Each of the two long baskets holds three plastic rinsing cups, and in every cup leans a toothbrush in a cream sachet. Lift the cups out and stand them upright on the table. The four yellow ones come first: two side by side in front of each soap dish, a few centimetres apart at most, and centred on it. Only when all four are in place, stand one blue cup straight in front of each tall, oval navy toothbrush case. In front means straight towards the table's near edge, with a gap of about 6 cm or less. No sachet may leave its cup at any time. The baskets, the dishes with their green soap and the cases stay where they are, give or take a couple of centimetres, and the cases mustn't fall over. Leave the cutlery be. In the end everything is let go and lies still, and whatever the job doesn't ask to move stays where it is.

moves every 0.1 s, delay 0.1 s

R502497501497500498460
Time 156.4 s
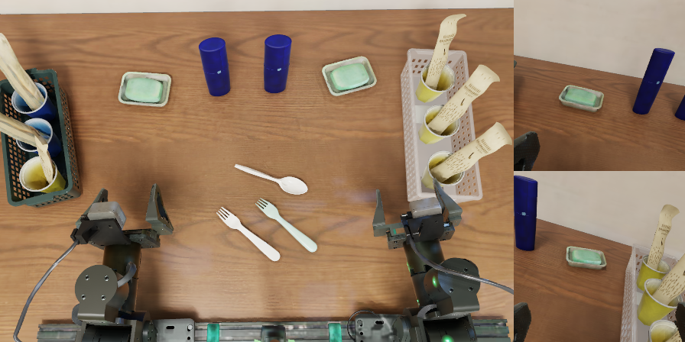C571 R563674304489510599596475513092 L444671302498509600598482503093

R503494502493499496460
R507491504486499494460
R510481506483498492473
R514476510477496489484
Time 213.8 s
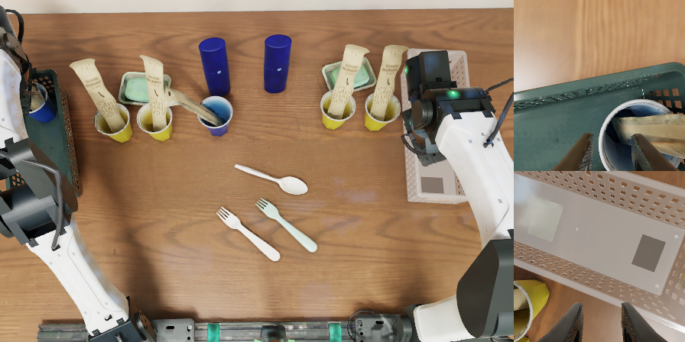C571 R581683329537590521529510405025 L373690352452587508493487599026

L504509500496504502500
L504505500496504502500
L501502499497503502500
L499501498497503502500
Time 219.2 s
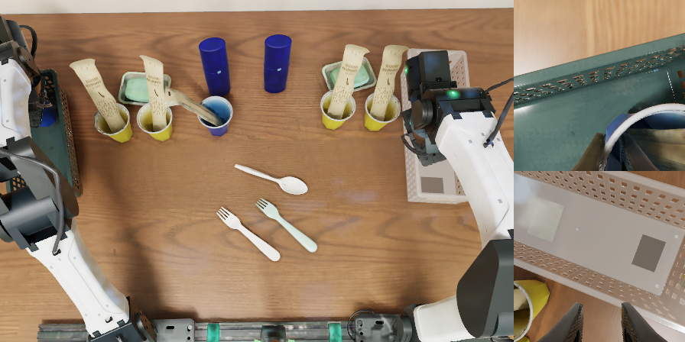C571 R581683329537590521529510405025 L378694347455589506500493600012

L531427472507515504490
L538437473506517503490
L546449476505520503490
L550456479505520502490
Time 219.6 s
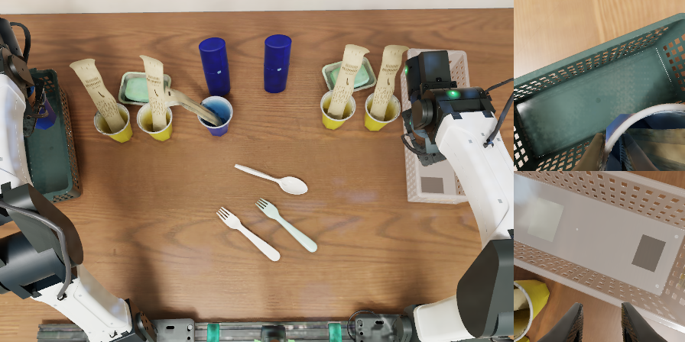C571 R581683329537590521529510405025 L388676337455588516516490598011

L554464482504521502490
L556469485504520501490
L557474486504520501490
L557477488504520501490
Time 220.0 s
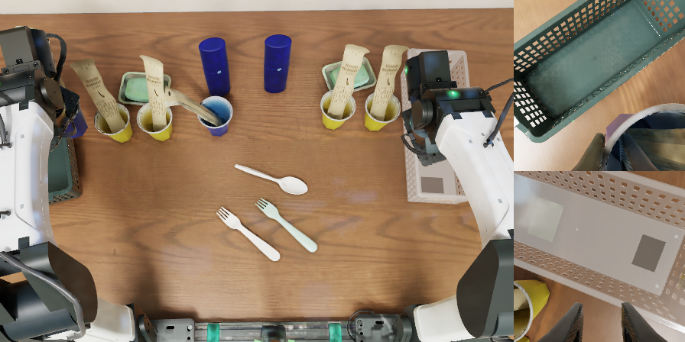C571 R581683329537590521529510405025 L407669331460588526539491592011

L557479488505519500490
L557481489505519500490
L557482489505518499490
L557482489506517498490
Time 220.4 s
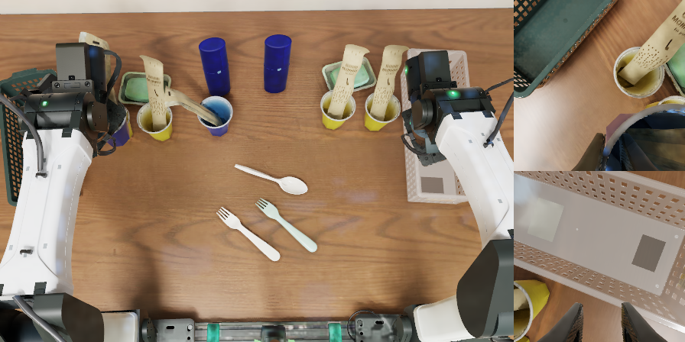C571 R581683329537590521529510405025 L428668327468588534559491580011

L556486493505518498490
L556489495505518498490
L557495503505518498490
L558498511505518498490
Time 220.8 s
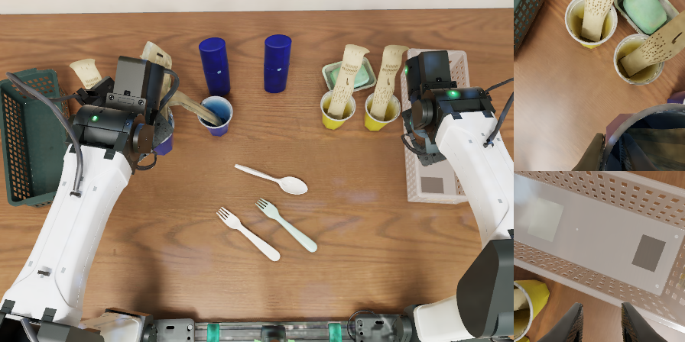C571 R581683329537590521529510405025 L448669325477589540576491564011

L557498522506516497490
L557502529506516498490
L555504535506515497490
L554503538507514497490
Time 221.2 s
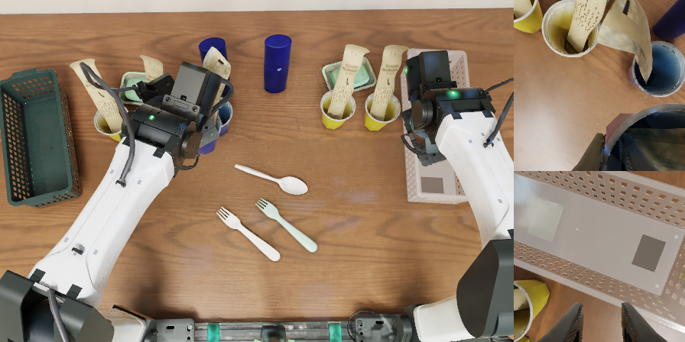C571 R581683329537590521529510405025 L468675331487589544588489547011

L552506541506513497490
L552509542506513497490
L551511544506513497490
L550511544506513498490
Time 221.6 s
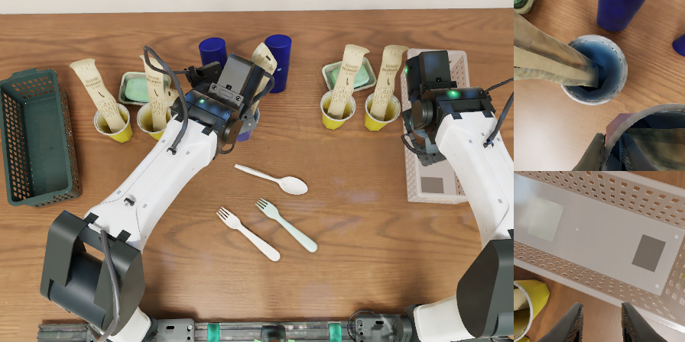C571 R581683329537590521529510405025 L484684342495588547594488533011

L546510542505512498490
L543508539505511497490
L536501534506509496490
L532495529506508494490
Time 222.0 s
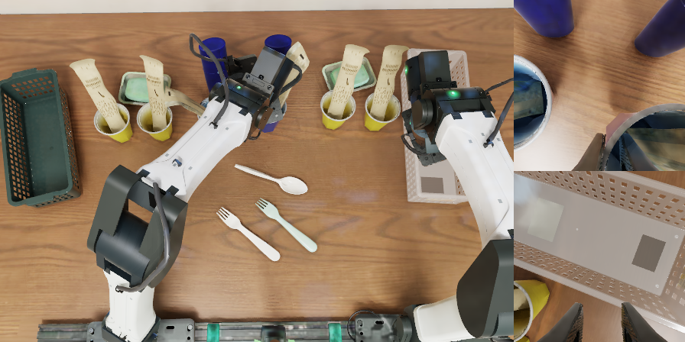C571 R581683329537590521529510405025 L497695353500588547597489521011

L521496519505505495490
L513500512503503497490
L502503507503500501490
L495506505503498504490
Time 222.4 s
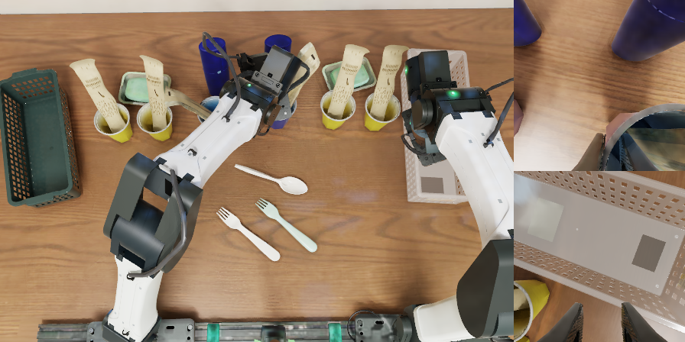C571 R581683329537590521529510405025 L502700356504588548598487516011

L494502504503497504490
L495498505503497503490
L498494507503498501490
L499492507503498500490
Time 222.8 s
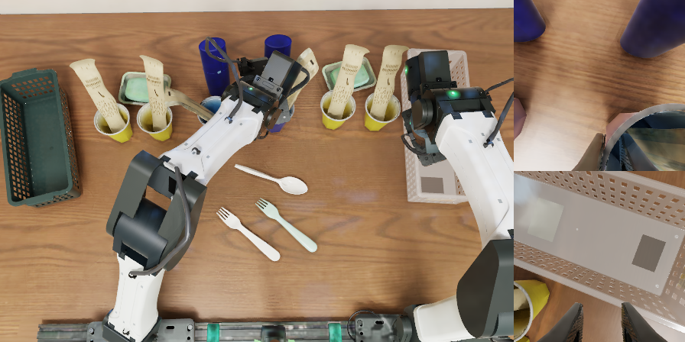C571 R581683329537590521529510405025 L501702356501588547598490516011

L499492506503498500490
L500492506503499500490
L501493506
L501493505
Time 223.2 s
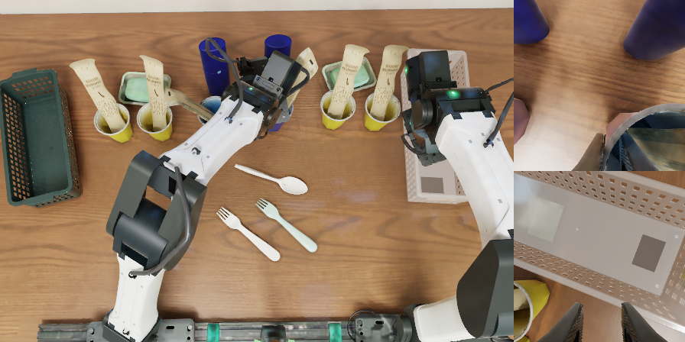C571 R581683329537590521529510405025 L500702356500588548598491517011

L502493505
L502494505
L502494504
L501496502
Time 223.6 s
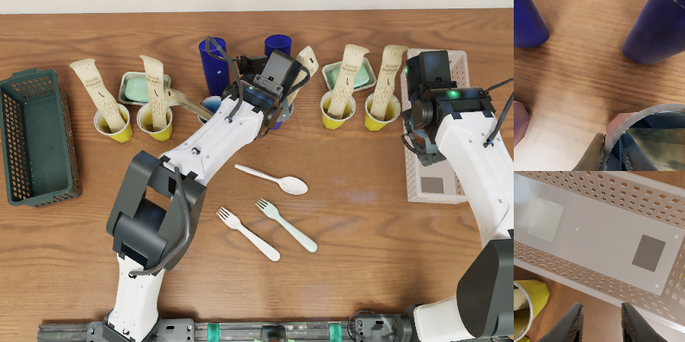C571 R581683329537590521529510405025 L500701357500587549598491517011

L500498501
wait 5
L500502500
L500506500
L500510499
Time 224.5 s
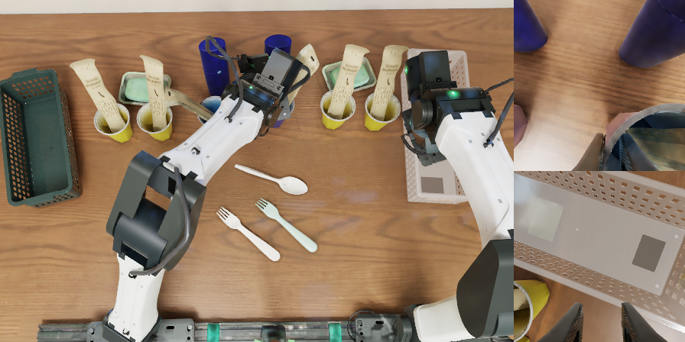C571 R581683329537590521529510405025 L501701358500586550598490517011

L498515497
L497518495497500501490
L495521493496500502490
L494523491495500502490
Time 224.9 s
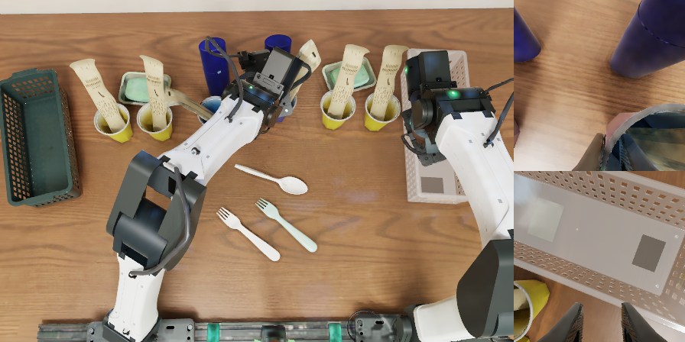C571 R581683329537590521529510405025 L502700360502585553598487516011

L494523490495500503490
L494522490495500503490
L494521490495500503490
L494520490495500503490
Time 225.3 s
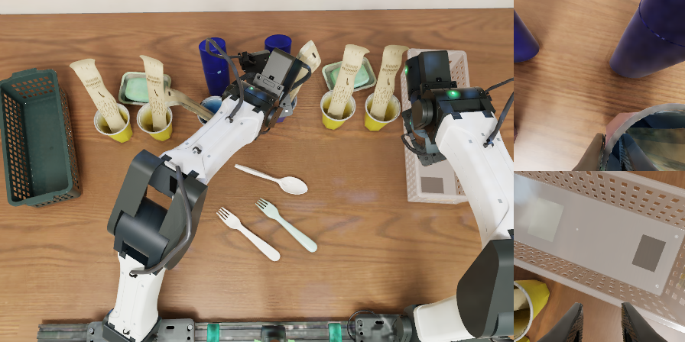C571 R581683329537590521529510405025 L502700360502585553598487516011

L494520490495500503490
L494520490495500503490
L495517492496500502490
L497509495
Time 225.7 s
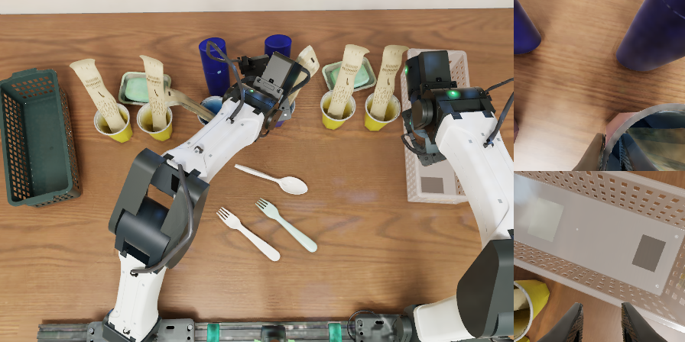C571 R581683329537590521529510405025 L501704358501586551598489517011

L499502498
hold
hold
L496495502500499499516
L492489504501498498516
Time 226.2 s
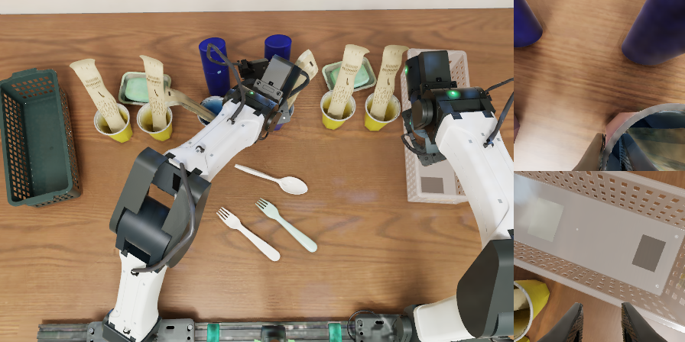C571 R581683329537590521529510405025 L501705357500587550598490517012

L494486504501499497512
L496482505501499497500
L499470507503500495500
L504457510505500493500
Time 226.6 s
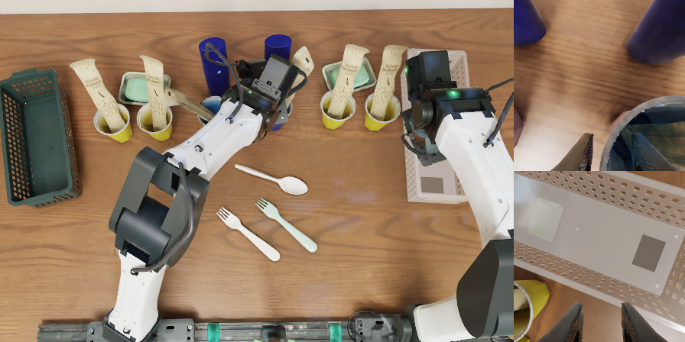C571 R581683329537590521529510405025 L500706357500587549598490517026

L502443509505500494500
L499431507506500494500
L492427499507500494500
L485430491507500494500
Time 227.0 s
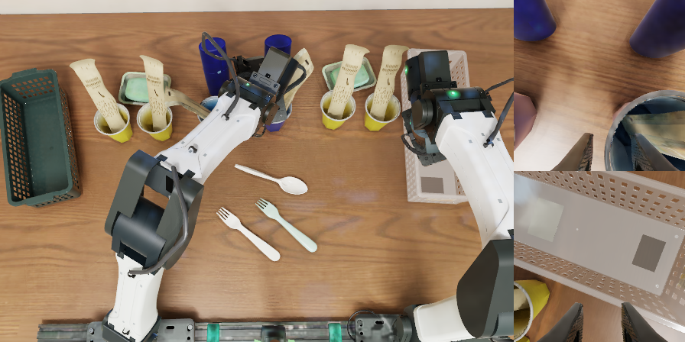C571 R581683329537590521529510405025 L498700355500589545598491518026

L474436478507501495500
L465446465506501496500
L457464452505501497500
L454475446504502497500
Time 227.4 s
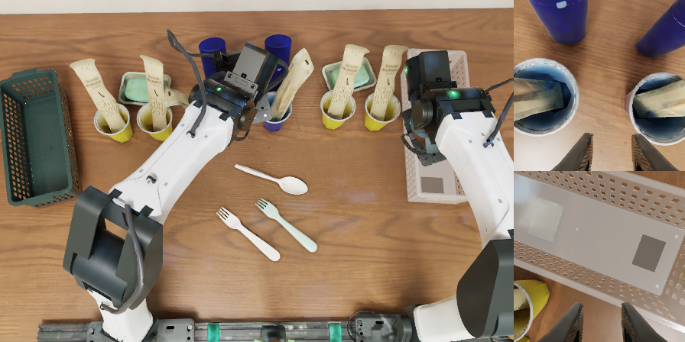C571 R581683329537590521529510405025 L490684346502587550598487518026

L452489443503502498500
L452497444503502498500
L453501446504501496500
L454501449505500495500
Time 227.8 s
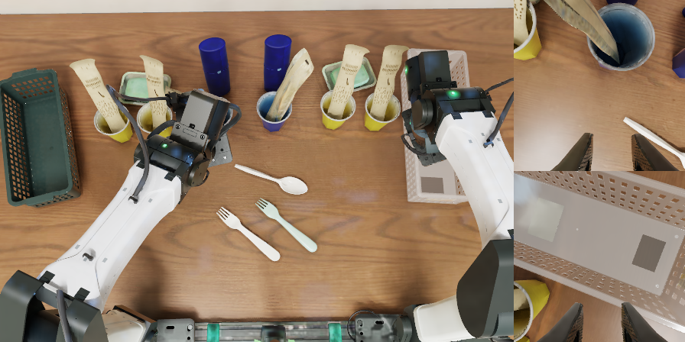C571 R581683329537590521529510405025 L472684326502586550597487519026

L463502457504501496500
L473504464502502497500
L485510476499504502500
L492515483498505506500
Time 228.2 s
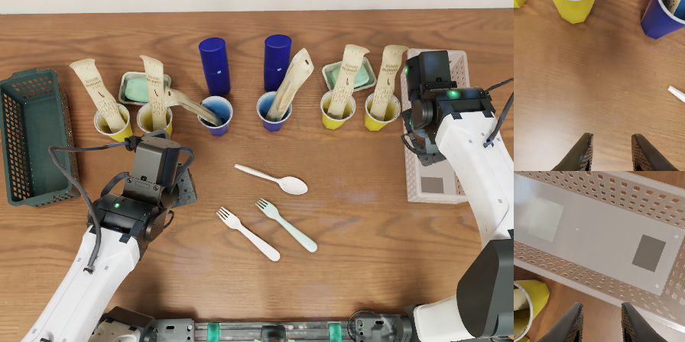C571 R581683329537590521529510405025 L458689310502586551597485521026

L497509491498505505500
L498501497500503503500
L500495502502502502500
L500494502
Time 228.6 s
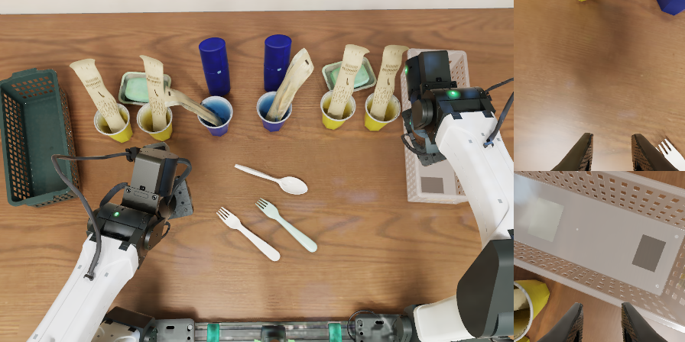C571 R581683329537590521529510405025 L458692307501588548598489519026

L500494502
L501494502
L501495502
L501495502
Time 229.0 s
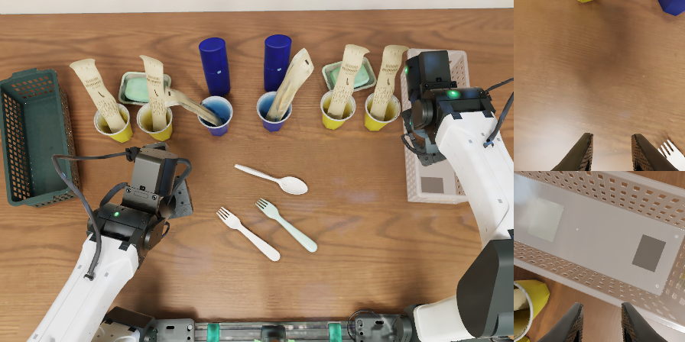C571 R581683329537590521529510405025 L457692307500588548598490518026

L501495501
L501495501
L501495502
L501496501
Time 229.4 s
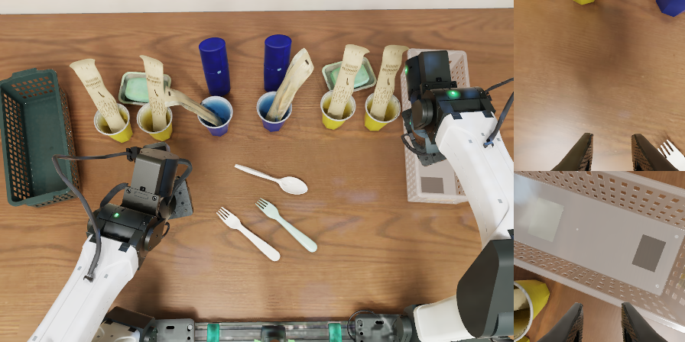C571 R581683329537590521529510405025 L457692307500587549598490517026

L501497501
L501497502
L500497502
L500497502
L500498502
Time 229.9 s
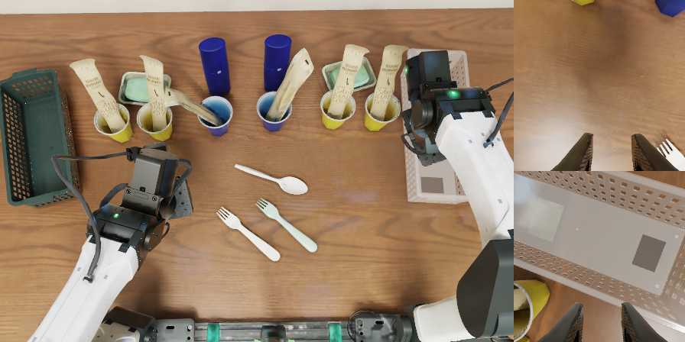C571 R581683329537590521529510405025 L457691307500587549598490517026

hold
hold
hold
hold
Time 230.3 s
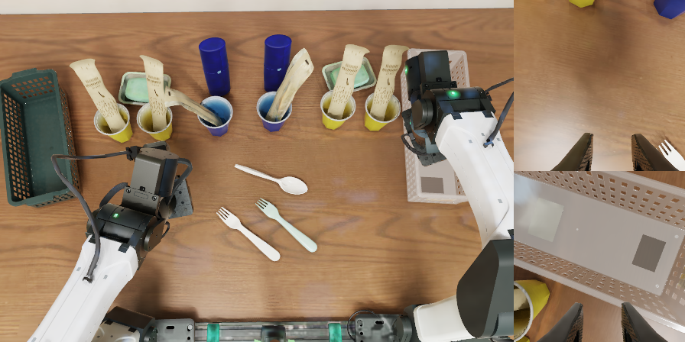C571 R581683329537590521529510405025 L458691308500587550598490517026

hold
hold
hold
hold
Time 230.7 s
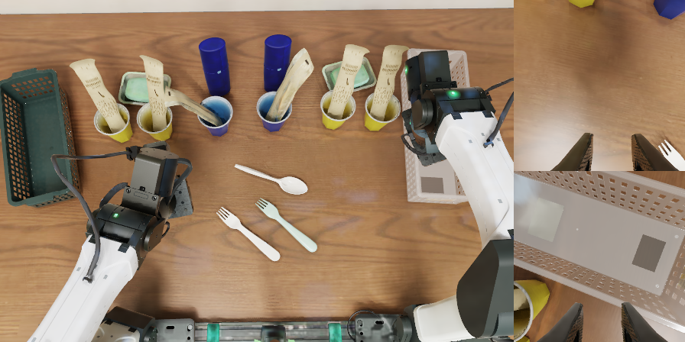C571 R581683329537590521529510405025 L458691308500587550598490517026

hold
hold
hold
hold
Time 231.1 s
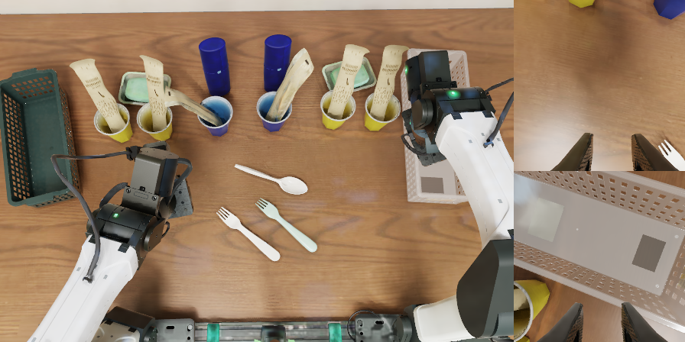C571 R581683329537590521529510405025 L458691308500587550598490517026

done
